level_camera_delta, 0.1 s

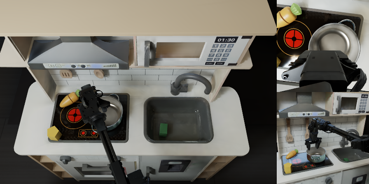R -147 748 358, -4 98 18, 99 2 12, 42. Camera 842, -1 87 49, 100 1 0

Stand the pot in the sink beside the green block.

R488499501500499499501
